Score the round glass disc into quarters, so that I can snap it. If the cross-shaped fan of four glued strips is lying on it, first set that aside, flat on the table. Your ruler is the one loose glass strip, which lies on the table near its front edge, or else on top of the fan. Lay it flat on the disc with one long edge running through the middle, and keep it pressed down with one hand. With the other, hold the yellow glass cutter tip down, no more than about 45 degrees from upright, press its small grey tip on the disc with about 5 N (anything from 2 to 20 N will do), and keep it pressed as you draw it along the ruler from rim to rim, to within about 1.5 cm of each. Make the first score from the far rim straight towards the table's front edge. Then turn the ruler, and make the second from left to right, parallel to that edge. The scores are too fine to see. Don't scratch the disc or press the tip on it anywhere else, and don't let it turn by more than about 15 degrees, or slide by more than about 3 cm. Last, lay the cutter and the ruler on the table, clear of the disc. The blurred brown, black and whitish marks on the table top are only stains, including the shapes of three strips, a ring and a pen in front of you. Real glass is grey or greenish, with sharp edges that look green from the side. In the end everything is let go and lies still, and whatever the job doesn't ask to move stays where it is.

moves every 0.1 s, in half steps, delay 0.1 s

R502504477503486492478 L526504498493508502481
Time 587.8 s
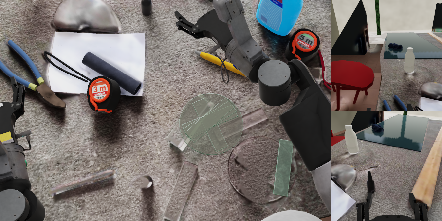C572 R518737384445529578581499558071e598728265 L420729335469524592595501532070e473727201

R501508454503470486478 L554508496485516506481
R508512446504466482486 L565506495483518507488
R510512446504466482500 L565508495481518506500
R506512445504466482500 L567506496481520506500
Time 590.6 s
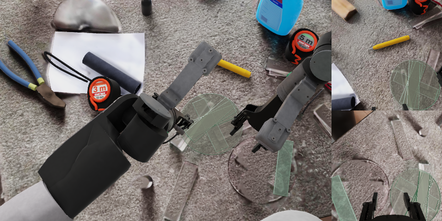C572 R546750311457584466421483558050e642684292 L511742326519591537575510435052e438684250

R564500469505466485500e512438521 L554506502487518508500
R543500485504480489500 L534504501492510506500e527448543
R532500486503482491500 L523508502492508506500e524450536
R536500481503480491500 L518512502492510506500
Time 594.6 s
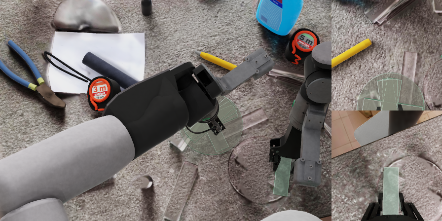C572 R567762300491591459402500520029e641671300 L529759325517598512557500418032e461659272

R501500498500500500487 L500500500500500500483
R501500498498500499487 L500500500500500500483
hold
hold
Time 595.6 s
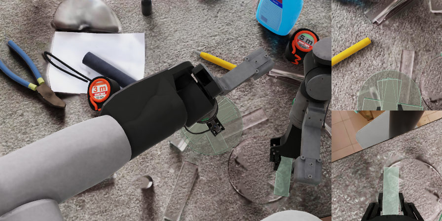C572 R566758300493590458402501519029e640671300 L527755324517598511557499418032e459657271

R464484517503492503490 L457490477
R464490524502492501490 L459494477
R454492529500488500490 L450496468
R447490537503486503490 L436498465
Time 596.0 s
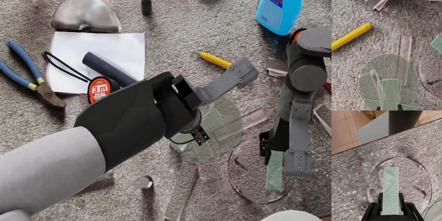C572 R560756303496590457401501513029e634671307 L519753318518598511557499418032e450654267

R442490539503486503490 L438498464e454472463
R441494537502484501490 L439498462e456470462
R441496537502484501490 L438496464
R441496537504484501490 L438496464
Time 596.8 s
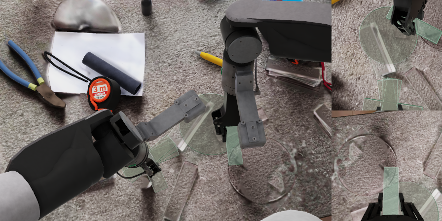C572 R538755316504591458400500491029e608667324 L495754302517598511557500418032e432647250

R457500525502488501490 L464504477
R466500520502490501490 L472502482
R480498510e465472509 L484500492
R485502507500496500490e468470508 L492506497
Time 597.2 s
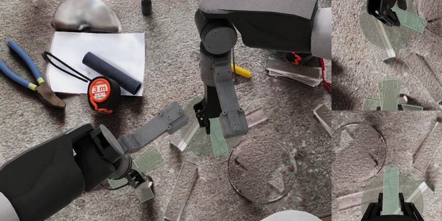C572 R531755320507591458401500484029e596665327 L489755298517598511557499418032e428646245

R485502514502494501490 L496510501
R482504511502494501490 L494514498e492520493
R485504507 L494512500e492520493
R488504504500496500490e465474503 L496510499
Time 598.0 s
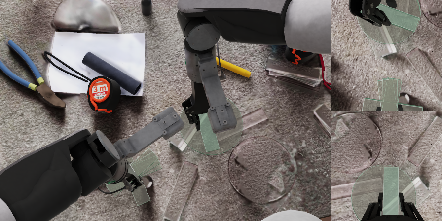C572 R526757323510591459402501478029e585659329 L487759297517598511557499418032e427649244

Re489484500
Re489484500
R499496502
R496496499
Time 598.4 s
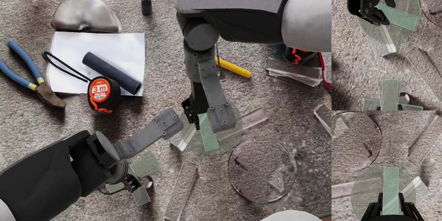C572 R526757323510591459402501478029e583657329 L487760297517598511557499418032e427649244

R497498497
R497498497
R497498497
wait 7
R500504500 L500500500500500500520
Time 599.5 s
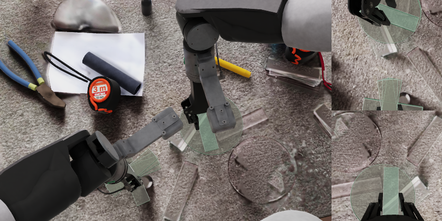C572 R525757323510591459402500478029e583657329 L487759297517598512557500418032e427649244

R499508502 L500500500500500500520
R499512502 L500500500500500500516
R502514501e477482498
R502510501e477478498 L500486500
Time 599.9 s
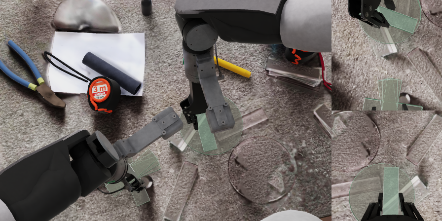C572 R524758323509591459402500478029e583657329 L487759297517598512557500418051e427649243

R506504508 L500476500
R501502504 L503472499
L501478498
R501504503 L501482498
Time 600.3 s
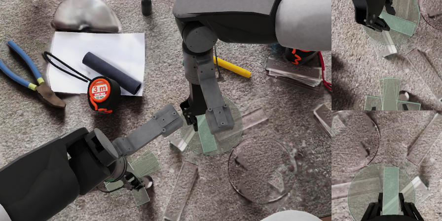C572 R525759323509591459402500478029e580655329 L487755298517598512557500418051e427647242

R501504503 L501484498
R502504501 L503484497
R502504501 L501484498
R502504501 L501486498
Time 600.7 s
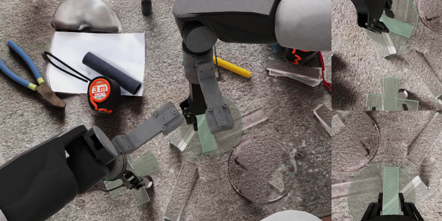C572 R525759323509591459402500478029e580655329 L487752298517598512557500418051e426645242

L501492498
Re494494500 L503496497
Re494492500 L501500496
hold
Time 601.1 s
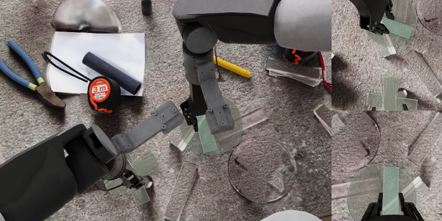C572 R525760323510591459402500478029e579655329 L487751298517598512557500418051e426645241

hold
hold
hold
R500498500500500500514 L508500503504498495460
R500498500500498500514 L513498506508496488460
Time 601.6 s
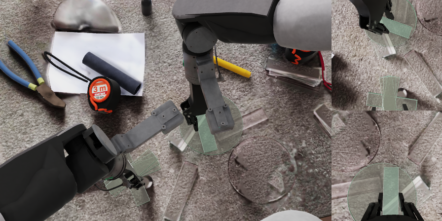C572 R525760323510591459402500478030e579654328 L487751298518598513558500418045e426645241

R500500500500498500511 L516498508511496487461
L514500507511496487480
R499478502497508501500 L517500506512496485495
R497456501497516503500 L514500507511496487500
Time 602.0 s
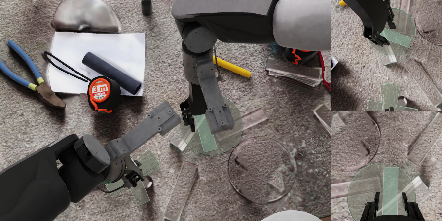C572 R525759323509591459402500478042e580654328 L490750300527594521560501420000e423647237

R497464509497528508500 L516500508509496486500
R495480509495534509500 L516500508509496486500
R497492508493536508500 L514500509511494487500
R495494507493536508500 L516500508511494487500
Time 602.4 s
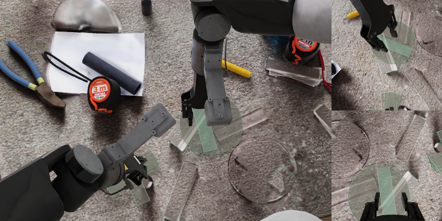C572 R523754324496589455400495498042e587651328 L493750302535589529562501422000e421651233

R497494508493536508500 L517500506509496486500
R495492507493538508500 L516500508510496484500
R497494508493538508500 L514500509512496485500e493528478
R499494510493536508500e558520491 L513502506511496487500
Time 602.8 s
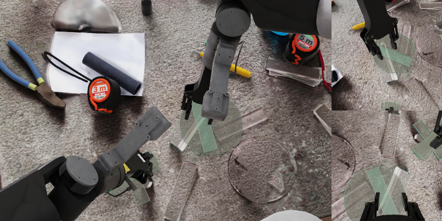C572 R521752325479586454404489524042e596652328 L496749304543582537565501424000e420654229

R501496515493536508500e559524489 L516502508509494486500
R501500515492536510500 L516500508509494486500
R503502516491538507500 L516502508508496488500
R505500517491538507500 L514502509507498492500
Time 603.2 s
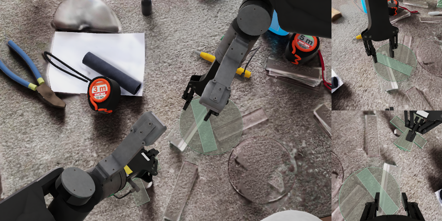C572 R520751329462582458414485549042e606655325 L500749306549575545567500426000e419659227

R504500518493536508500 L516504510505498493500
R504500518493536508500 L519504513504498495500
R506502519491536507500 L521504512
R508502520491536507500 L523502512
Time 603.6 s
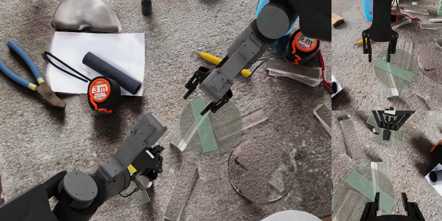C572 R520751333446577466431483571042e614656322 L503750308551571548568500427000e419662228

R511502523493536508500 L523504514
R514502526493536508500 L523504514e509518518
R516504527491536507500 L523504512e507518515
R516504527491536507500e541518474 L523504512
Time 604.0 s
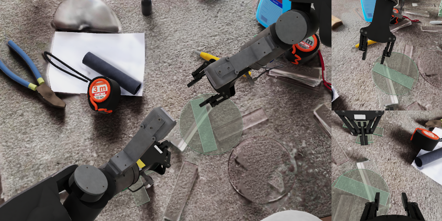C572 R521751339434572478453484587042e621658319 L507750311551571548568500427000e421664231

R515504529493536508500e539518473 L523504512
R516504527491538507500 L521504514
R519504526491536507500 L523504514
R521502526493536508500 L523504514
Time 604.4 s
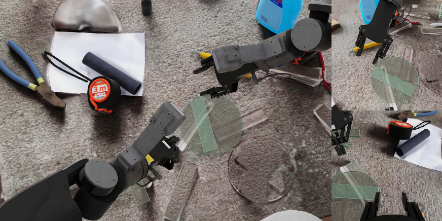C572 R523751346426567493478486597042e628661314 L511751313551571548568500427000e423666235

R524502527492536506500 L523504512
R529502527492536506500 L521504512
R531500528493536508500 L523506512
R531500526493536508500 L523504514
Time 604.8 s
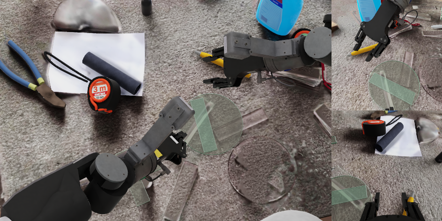C572 R527750352423563510505491599042e633661310 L514752316551571548568500427000e425667239

R521502514494520504500 L514502507
R518502510494516504500 L513502506
R518500515496522505500 L513504506
R521500514497522503500 L514502507
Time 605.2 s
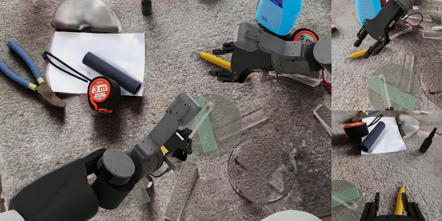C572 R531750357423560522523495597042e636662307 L517752318551571548568500427000e427669242

R513500505497512503500 L511502506
R511504506497510503500 L509502505
R510506508497514503500 L509502505
R512510508495516502500 L511502506
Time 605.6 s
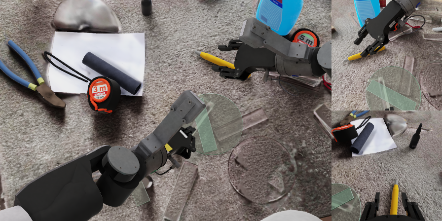C572 R533750359424558529534497594042e637662306 L519753319552571548568500427000e428669243

R513510506495514502500 L511502506e505514504
R513510506497514503500 L511502506e506514502
R508506501497508501500 L508500503
R504504495 L506500500
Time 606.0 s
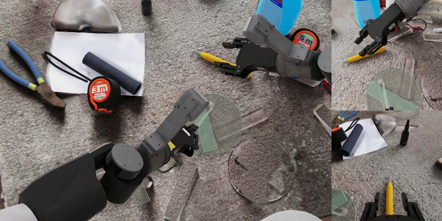C572 R535752361426557535543500590042e637662306 L520753320551571548568500427000e429671244

R503502497
hold
hold
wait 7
R495514502500500500495
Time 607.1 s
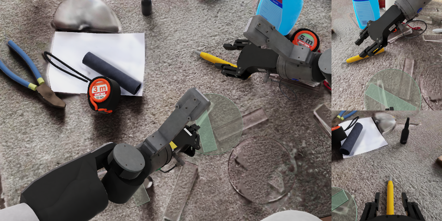C572 R535752361426558535543501590042e637662306 L521753320552571548568500427000e429671244

R492526504500502500495
R490530503
R491524501
R490520503
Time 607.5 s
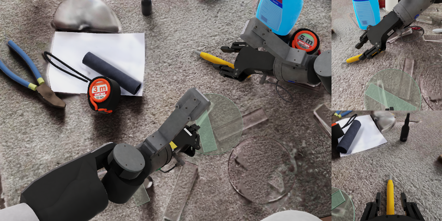C572 R534756361426558536544501590038e635664308 L521753320552571548568500427000e429671244

R492516504
R493516502
R495516502
R493516502
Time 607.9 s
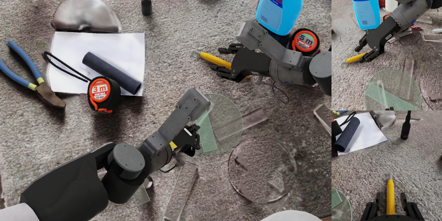C572 R533759362426558536544501590038e633665310 L521753320552571548568500427000e429671244

R495512502
R496506501
hold
hold
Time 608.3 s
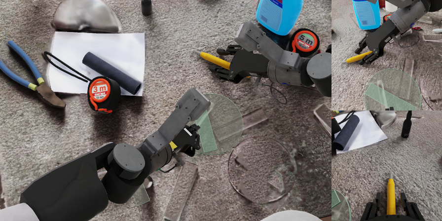C572 R533761362427558535544501590038e632666311 L521753320552571548568500427000e429671244

hold
R497502501502502501463 L501502503
R499502502502502501463 L502504505
R499502497500500500476 L504504506
R499502497500500500486 L506504506
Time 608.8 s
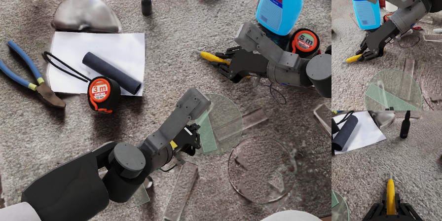C572 R533761363427557537545500589015e631666311 L521754320551571548568500427000e429672245

R499502497500500500486 L507504505
R499502497500498500486 L507504505
L506504506
L506504506
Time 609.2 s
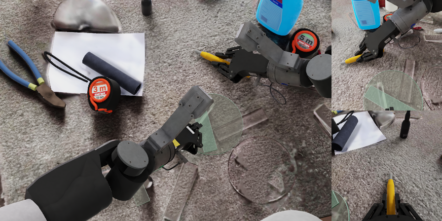C572 R533761363427557537545500589015e632666311 L522754321551571548568500427000e430673246

R501478498 L506506506
R501454496503496497490 L506506506
R503452503512488496490 L506504506
R504464506517480495490 L506502506
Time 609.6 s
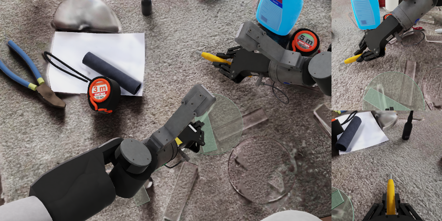C572 R533757361427558535542498591015e634664309 L524756323551571548568500427000e432673247

R511482504520476492490 L506504506
R514490507522476491490 L506504506
R513492506522474491490 L506504506
R513492506522474491490 L506504506
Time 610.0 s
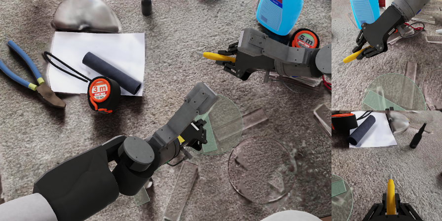C572 R534754361424558529523482596015e635662308 L525756324551571548568500427000e433674249

R512492508524474491490 L503504503
R511492506522474491490 L499504502
R509490505522472491490
R508488507524472491490 L500504500
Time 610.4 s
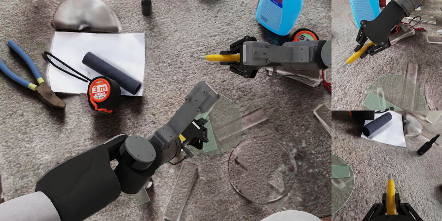C572 R536753360423560522501466594015e635662308 L525757324551571548569500427000e433675249

R508490507524474491490 L501504498
R505488504522474491490 L501504498
R503488503522474491490 L500504500
R501486504522474491490 L500504500
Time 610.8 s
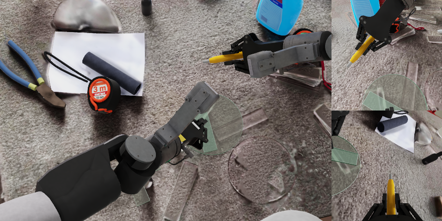C572 R537752360423562516479452585015e635661308 L525757325551571548569500427000e434675249

R501488503522472491490 L501504498
R497486501524472491490e503504499 L501504498
R497486501522472491490e503504497 L501504498
R499486497522472493490 L500504500
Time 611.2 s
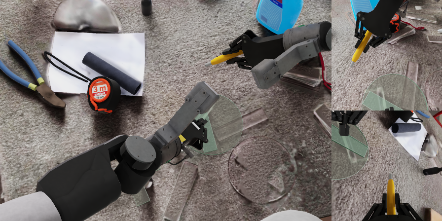C572 R537750360425566511459441569015e635660308 L525758324551571548569500427000e434675249

R501488498522474491490 L500506500
R498486499522474491490 L501504498
R495482496524472491490 L501504498
R493482495524470491490 L501504498
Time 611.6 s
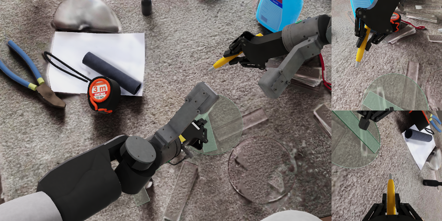C572 R538749359429570507442436550015e635660308 L525759325551571548569500427000e434676249

R490480492522470493490 L501504498
R490482492522472493490 L499504497
R490482492522472491490 L498504499
R489482490522470491490 L499504497
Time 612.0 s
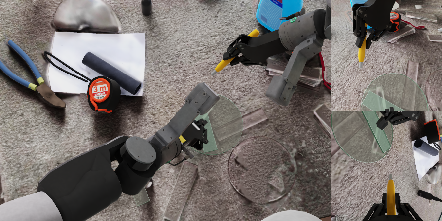C572 R538747357433574504429435525015e635659309 L525759324552571548569500427000e434676249

R487482489523470493490 L499504497
R489482488523472493490 L499504497
R490482486522472493490 L498504499
R490482486522472491490 L498504499
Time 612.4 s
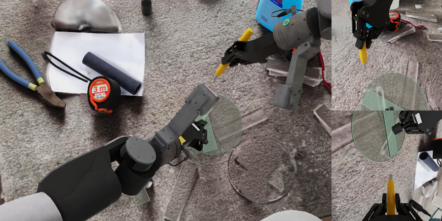C572 R537745354438578502422438498015e634658309 L525760324552571548568500427000e434676249

R490484486522472491490 L499504497
R489484483522470493490 L499506497
R487486483522472493490 L497506497
R485488482522472493490 L497508497
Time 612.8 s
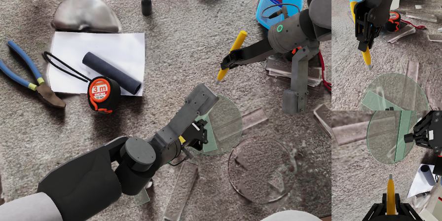C572 R536744351444583503420446473015e634657309 L525760324552570549568500427000e434676249

R479498480517478495490 L498508495
R476506483511486498490 L498508495
R479508486507490498490 L498508495
R485510488503492497490 L496508494
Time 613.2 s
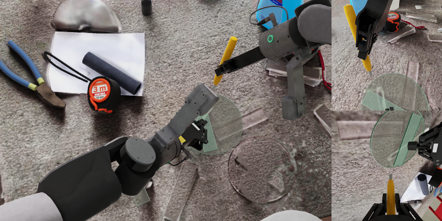C572 R533744348446584505423453457015e633657310 L526760325552570549568500427000e434676249

R486508491503494499490e494512504 L496510494
R488508492e497512503 L498510495
R489510490503496499490 L496510494
R488510492 L496510494
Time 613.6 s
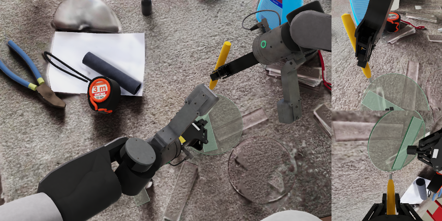C572 R531746347447585504424455453015e631658312 L526760325552570549568500427000e434676249

R488508492503496499490 L496510494
R493504495 L496510494
R497500497 L496510494
L496510494
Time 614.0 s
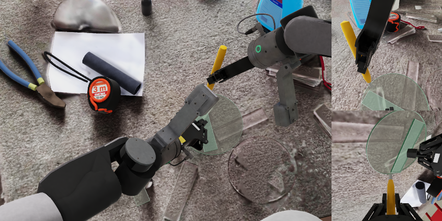C572 R529747346448585504424457451015e630659313 L526760325552570549568500427000e434676249

L496510494
L496510494
L496510494
L496510494
L496510494
L496510494
L496510494
L496510494
L496510494
L496510494
R499506502 L496510494
R499512502 L496510494
R500516500 L496510494
R498512499 L496510494
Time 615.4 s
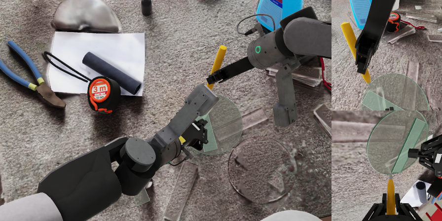C572 R529748346448585505424457451015e630659313 L526760325552570549568500427000e434676249

R498512499 L496510494
R498514499 L496510494
R499512497 L496510494
R499506497 L496510494
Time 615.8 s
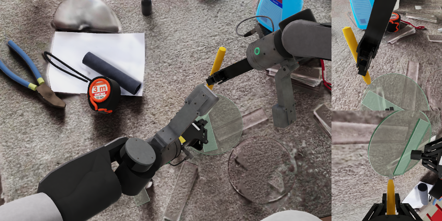C572 R529750346448585505424456451015e629659313 L526760325552570549568500427000e434676249

R501506496 L496510494
R501506496 L496510494
R501506496 L496510494
R501506496 L496510494
R501506496 L496510494
R501506496 L496510494
R501506496 L496510494
R501504496 L496510494
R501504496 L496510494
R501504496 L496510494
R501504496 L496510494
R500504494 L496510494
R501504490 L496510494
R503504486 L496510494
R505504480 L496510494
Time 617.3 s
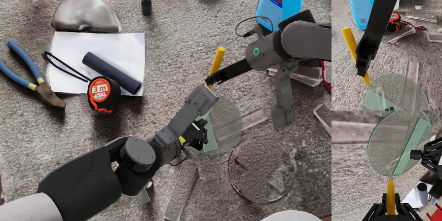C572 R528750346447585505425457451015e629659313 L526760325552570549568500427000e434676249

R507504481 L496510494
R507504481 L496510494
R507504481 L496510494
R507504481 L496510494
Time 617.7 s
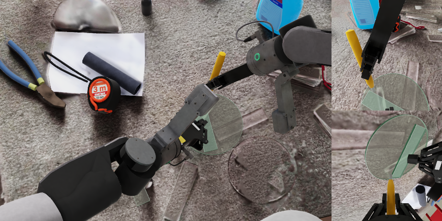C572 R529750343448585505425457451015e630659313 L526760325552570549568500427000e434676249

R507504481 L496510494
R507504481 L496510494
R507504481 L496510494
R507504481 L496510494
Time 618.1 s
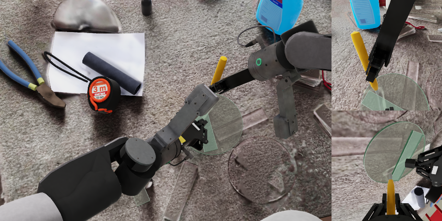C572 R529750341448585505425457451015e631659311 L526760325552570549568500427000e434676249

R507504479 L496510494
R507504479 L496510494
R507504481 L496510494
R507504481 L496510494
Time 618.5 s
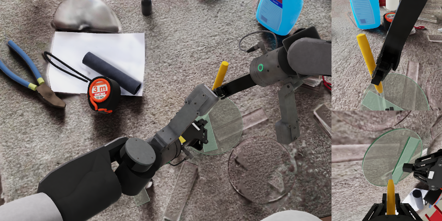C572 R530750338448585505425457451015e633659310 L526760325552570549568500427000e434676249

R507504481 L496510494
R507504481 L496510494
R507504481 L496510494
R507504481 L496510494
